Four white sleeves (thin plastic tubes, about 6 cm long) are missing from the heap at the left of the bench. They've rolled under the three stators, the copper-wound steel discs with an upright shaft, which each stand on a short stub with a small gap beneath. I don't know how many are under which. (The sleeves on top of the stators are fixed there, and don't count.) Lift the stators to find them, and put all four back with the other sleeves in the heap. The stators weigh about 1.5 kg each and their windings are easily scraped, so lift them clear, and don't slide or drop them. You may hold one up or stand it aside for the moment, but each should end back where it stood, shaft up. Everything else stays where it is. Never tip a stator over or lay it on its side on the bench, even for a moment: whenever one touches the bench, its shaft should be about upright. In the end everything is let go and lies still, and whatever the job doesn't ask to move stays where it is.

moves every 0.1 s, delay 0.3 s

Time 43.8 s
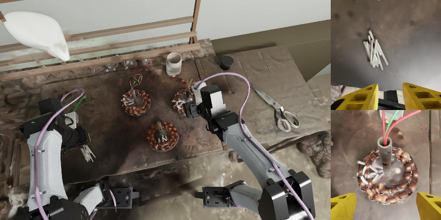C566 R531685340473572564593501537060 L422687297498600508592499538025

R487508528
R490506522
R492504518
R495502510501500500485
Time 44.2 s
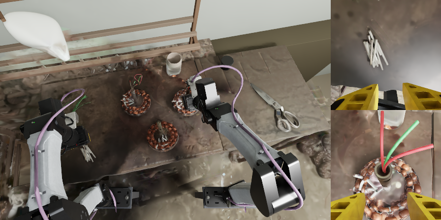C566 R528688349474572564593500537044 L422687297498600508592499538025

R497501505501500500485
R498501501500500500492
hold
R499501499
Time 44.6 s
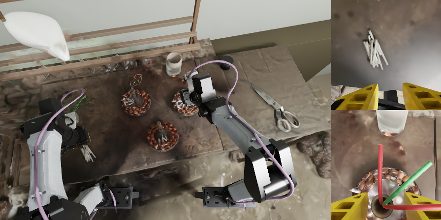C566 R526689354474572564593500537034 L422687297498600508592499538025

R499502499
R499502499500500500470
R499502499500500500470
R500502500500501499485
R500502500500501500485
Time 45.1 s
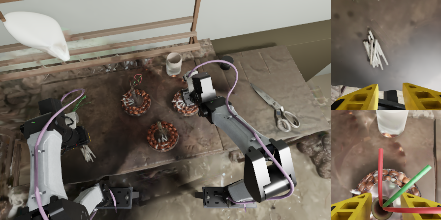C566 R526689355474572565593500537023 L422687297498600508592499538025

R500502500500501500485
R497483508507501503490
R493464517514501506490
R493464517514500506490
R493465516513500506490
R493465516513500506490
R493465516513501506490
R493465516513501506490
R493465516513500506490
R493465516513500506490
R494466516513500505490
R494466516513500505490
R494467516513500505490
R494467516512500505490
R494468515512500505490
R494468515512500505490
R494468515512500505490
R493469514512500505490
R493469514511500506490
R493471513511500505490
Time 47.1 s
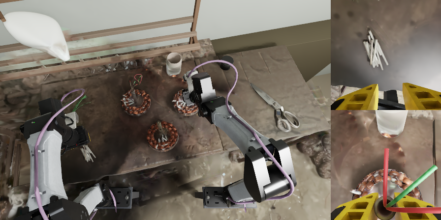C566 R526689355475572565593499537016 L422687297498600508592499538025

R493473512510500505490
R494476511510500505490
R495479509509500504490
R495482508508500504490
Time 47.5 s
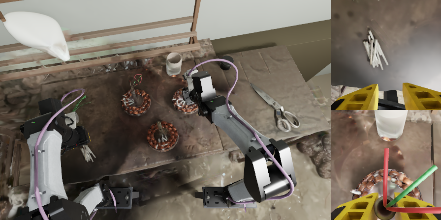C566 R526687356474570566593499537016 L422687297498600508592499538025

R495484509508500504490
R495487509507500504490
R495489509507500503490
R495489509507500503490
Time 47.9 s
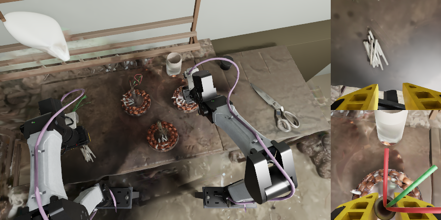C566 R526685356474568568593499537016 L422687297498600508592499538025

R495489509507500503490
R495484509506500503490
R496479508505500503490
R498466508504500502490
R500453507503500501490
R509449511503502501490
R519451514504505502490
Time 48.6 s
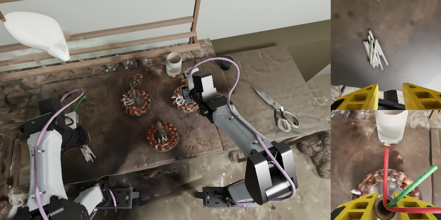C566 R525684356474569568593500537016 L422687297498600508592499538025

R520466513504505501490
R521482511502505500490
R517496508500504499490
R510502505
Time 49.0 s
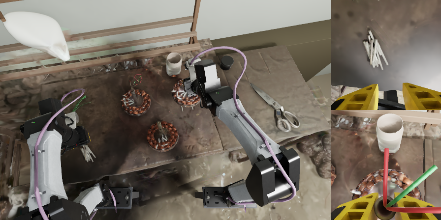C566 R526670358474567569593500535016 L422687297498600508592499538025

R505501505
R501497507
R500495509503500501490
R499493510504500502490
